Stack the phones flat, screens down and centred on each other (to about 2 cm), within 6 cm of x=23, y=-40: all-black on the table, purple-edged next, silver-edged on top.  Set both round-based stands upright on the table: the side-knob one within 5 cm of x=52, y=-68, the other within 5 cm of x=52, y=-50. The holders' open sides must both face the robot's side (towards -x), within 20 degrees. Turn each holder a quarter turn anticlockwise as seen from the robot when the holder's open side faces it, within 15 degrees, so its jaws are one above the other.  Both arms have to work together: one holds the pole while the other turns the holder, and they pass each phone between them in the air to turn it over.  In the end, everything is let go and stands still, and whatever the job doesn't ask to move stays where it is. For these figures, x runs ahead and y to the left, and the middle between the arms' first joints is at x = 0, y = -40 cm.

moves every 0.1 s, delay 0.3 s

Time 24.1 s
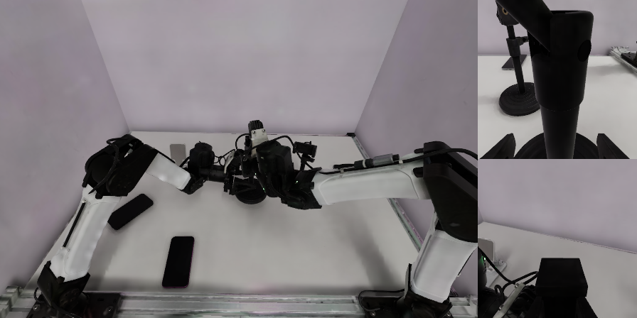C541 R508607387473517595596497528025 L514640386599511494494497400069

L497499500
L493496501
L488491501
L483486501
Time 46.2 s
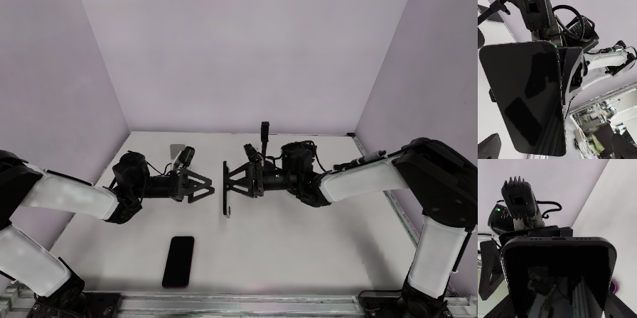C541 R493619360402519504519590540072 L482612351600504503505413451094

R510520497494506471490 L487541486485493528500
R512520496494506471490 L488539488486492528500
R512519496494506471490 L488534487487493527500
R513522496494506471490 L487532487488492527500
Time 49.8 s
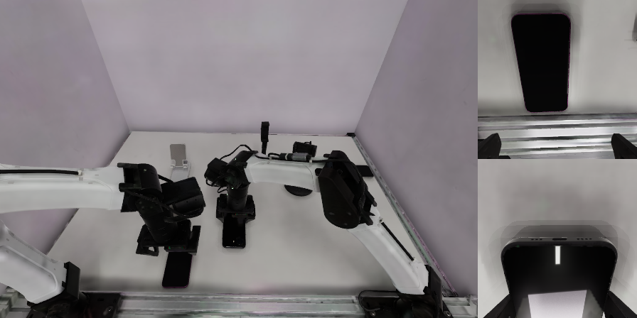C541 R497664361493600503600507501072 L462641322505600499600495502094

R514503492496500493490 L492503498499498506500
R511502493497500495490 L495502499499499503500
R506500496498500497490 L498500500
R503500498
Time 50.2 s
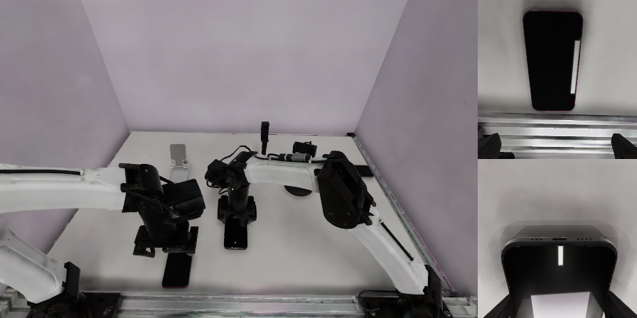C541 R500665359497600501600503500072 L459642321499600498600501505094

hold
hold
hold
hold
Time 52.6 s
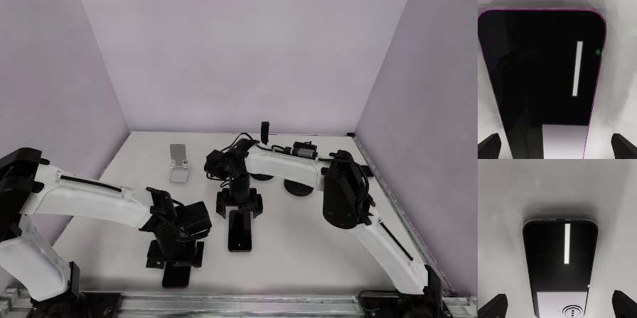C541 R501654358501600499600499500088 L461662323499600499600501504094

R500495500 L492510499
R499495500 L492509499
R499495500 L492509499
R499495500 L492509499
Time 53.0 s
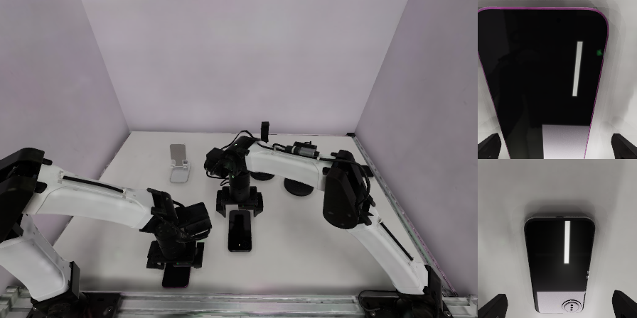C541 R502653358501600499600499500088 L461663323499600499600501504094

R499495500 L492507499
R499495500 L495504500
R499495500 L498502500
R499495500 L498502500
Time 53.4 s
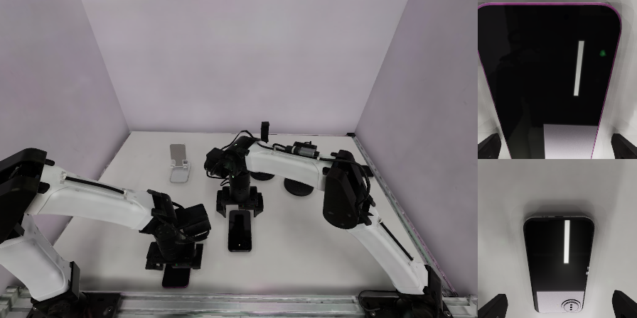C541 R502653358501600499600499500088 L460665323498600498600502503094

R499495500 L497502499
R499495501 L497502499
R499496501 L497502499
R499496501 L497502499
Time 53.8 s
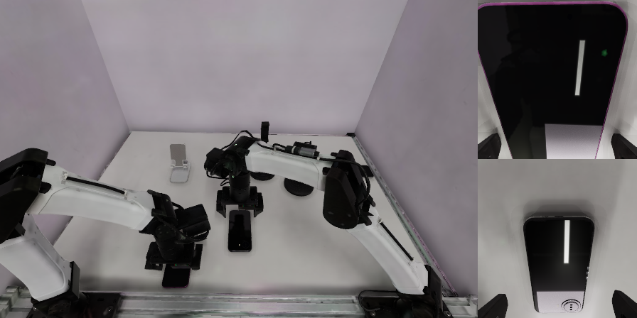C541 R502653358501600499600499500088 L460665323498600498600502502094

R499496500 L497502499
R499496500 L497502499
R499496500 L497502499
R499497500 L497502499
L497502499
L497502499
L497502499
L497502499
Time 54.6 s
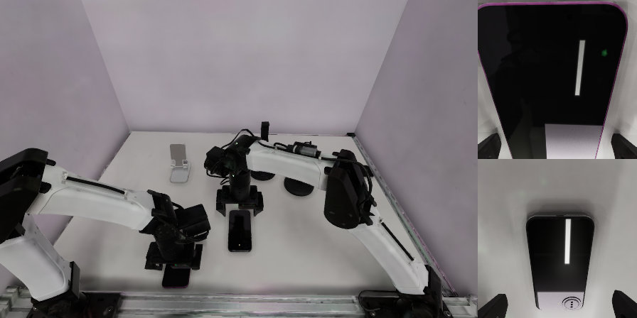C541 R501652358500600499600500500088 L460665323498600498600502502094

R501499501501499502506 L497502499500499501464
R501496501501498505506 L497502499500499501464
R502493501502497509500 L496502499500499501478
R501490503504496513500 L495501498499499502488
R500489506505495517500 L495501498499499502488
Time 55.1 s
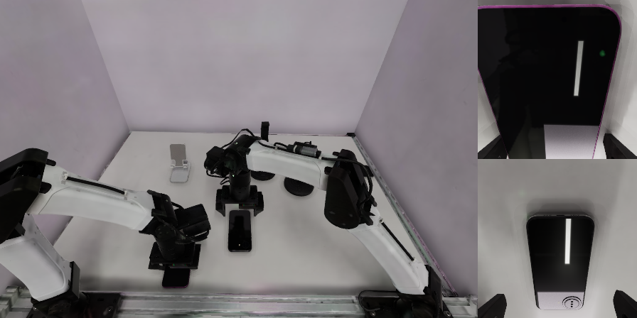C541 R502651358500600499600500500093 L461665323499600499600501502071

R497489508507494519500 L495501498499499502488
R496489512507493521500 L495497498
R496490515507493521500 L495492498
R495491515507493522500 L495484498
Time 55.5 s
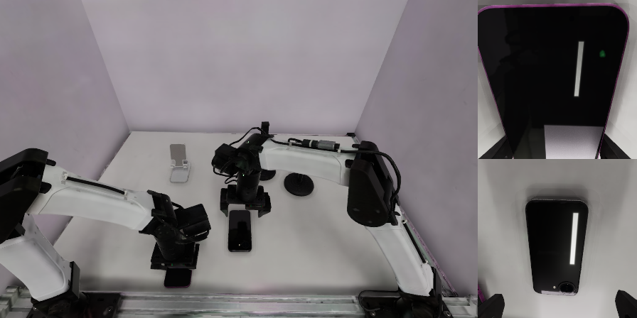C541 R504646354489599501599511503093 L461665323499600499600501502071

R495491514508493522500 L495476498
R495490512508493522500 L498464500500500499490
R494488513508492522500 L506452503501501495490
R493486514509492522500 L519449511505502485490
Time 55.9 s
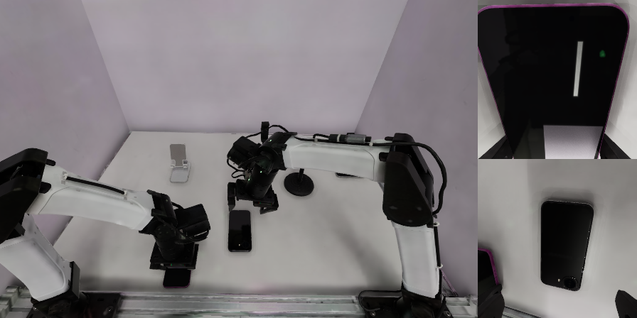C541 R506641355471596505596529507093 L458665322496600497600504502071

R494487514509492522500 L526452515506504478490
R495487512509492522500 L528458516507507473490
R495486511508492522500 L531462517507509471490
R494485511509492523500 L534464517508510468490
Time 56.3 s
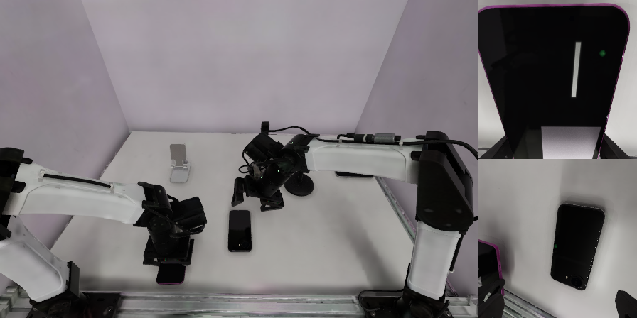C541 R507637356454588507588545513093 L458655324500600499600500503071

R494484511509492523500 L537465517509511467490
R495484511509492523500 L540463518509512465490
R495482511510492523500 L543459519510512463490
R496481511510492523500 L545456520511513462490
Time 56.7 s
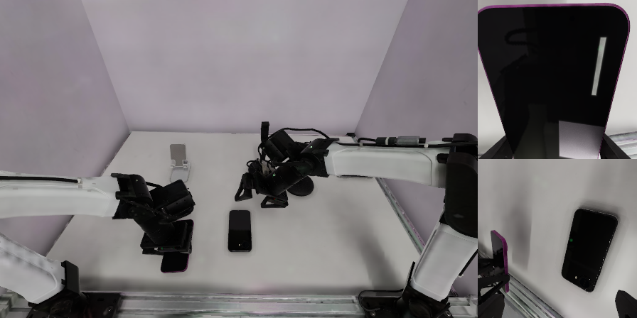C541 R509632356438578508578560519093 L461649328520598504598480498071

R496481509510492523500 L546453520512513461490
R496480509511492523500 L547450520513513460490
R497480508511492524500 L547447521514514459490
R498479508511492524500 L547444521515514459490
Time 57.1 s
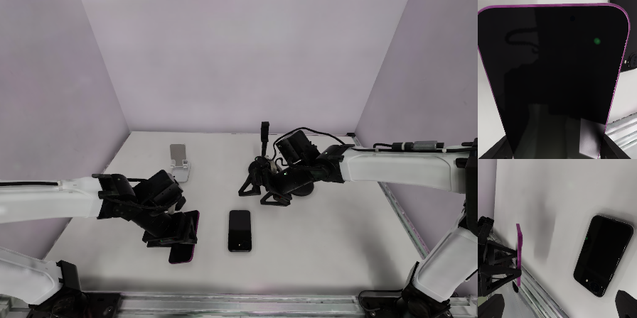C541 R510628357425565508565572524093 L466645333543590507590458492071

R499478508511492524500 L547440521516514458490
R499476508512492524500 L547437520517514457490
R500476507511493524500 L546435520518515457490
R500475506511493524500 L545434520518515457490
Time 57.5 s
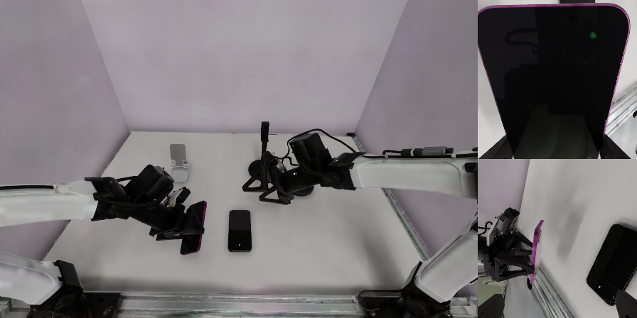C541 R510623357414550507550581530093 L472642338564576508576437485071

R502475505510493524500 L543434520519515458490
R502474505510493523500 L540434517519514458490
R503476504510494522500 L536433514518513460490
R503481504509495518500 L531434511518512464490
